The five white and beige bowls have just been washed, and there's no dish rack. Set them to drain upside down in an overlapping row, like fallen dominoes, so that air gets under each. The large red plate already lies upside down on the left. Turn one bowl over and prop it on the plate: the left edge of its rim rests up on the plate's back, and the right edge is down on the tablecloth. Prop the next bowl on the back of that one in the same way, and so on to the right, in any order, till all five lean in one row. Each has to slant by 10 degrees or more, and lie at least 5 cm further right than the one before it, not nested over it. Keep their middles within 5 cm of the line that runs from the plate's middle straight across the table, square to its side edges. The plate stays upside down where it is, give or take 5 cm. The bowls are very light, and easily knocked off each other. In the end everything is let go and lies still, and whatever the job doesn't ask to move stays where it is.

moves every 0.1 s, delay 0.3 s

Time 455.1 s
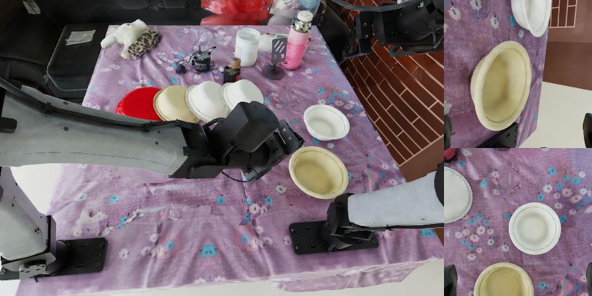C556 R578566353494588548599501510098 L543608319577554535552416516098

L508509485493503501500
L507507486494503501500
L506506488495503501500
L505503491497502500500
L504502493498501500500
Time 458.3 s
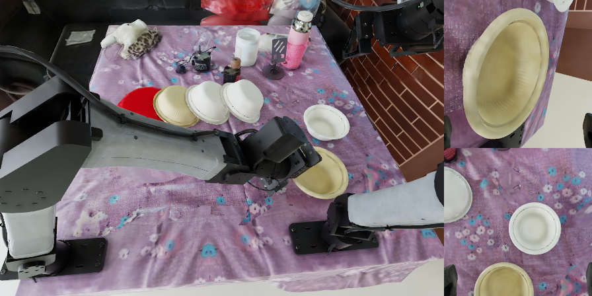C556 R578566353494588548599501510098 L556620316576559526556420521098

L508502503
L508503503
L505501503502500499500
L503500503
L502498502
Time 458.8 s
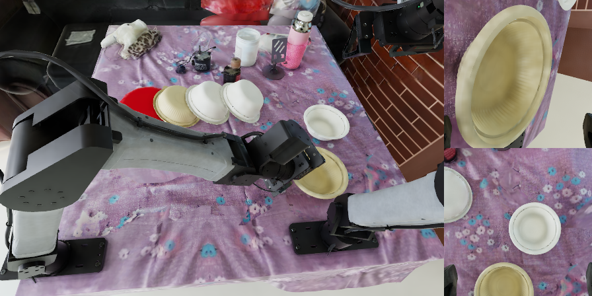C556 R578566353494588548599501510098 L559622316576559526556420521098

L502497503503500498500
L502497503503500498500
L501499502
hold
hold
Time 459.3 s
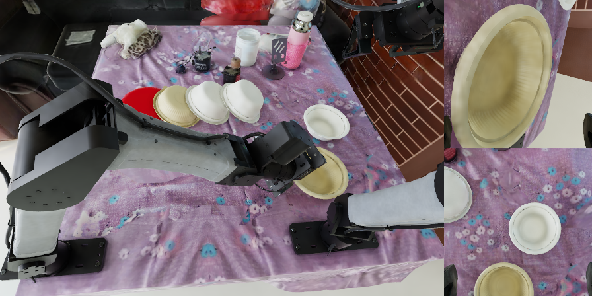C556 R578566353494588548599501510098 L560622317577558526555419521098

hold
L500501502
L499502501
L498503501
L498503502
L498503502
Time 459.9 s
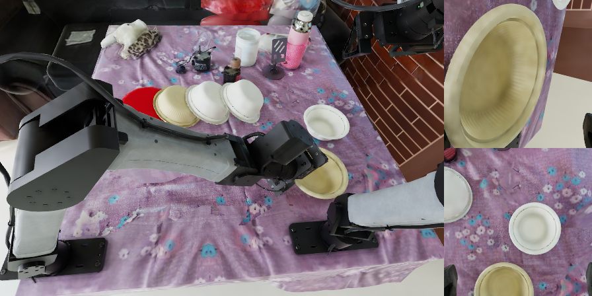C556 R578566353494588548599501510098 L560621317578557526554418520098

L498503502
L498503502501500501460
L498503502501500501460
L498503501501500501460
L498503502501500501460
L498503502501500501460
L498503502501499501473
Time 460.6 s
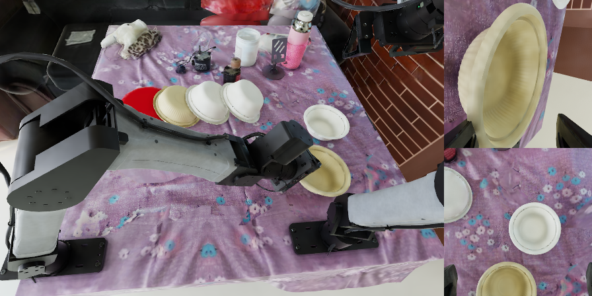C556 R578566353494588548599501510098 L560621317578557526554418520046

L498502501501499501490
L498503502501499501494
L498503502501499501494
L498502502501499501494
L493480508507501501494
